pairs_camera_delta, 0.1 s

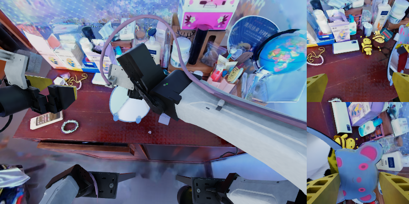R -57 -82 455, -32 -32 89, 27 -93 -23, 55. L -265 -46 367, 34 -39 86, 93 26 -26, 92. Camera 556, -2 -47 -88

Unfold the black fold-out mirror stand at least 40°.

R: position x=-12 y=+4 z=-6 rotation rx=+4.3 ry=+13.0 rz=-6.5 grip=-41 | L: position x=-2 y=-2 z=-3 rotation rx=+0.1 ry=-0.7 rz=-0.3 grip=+1
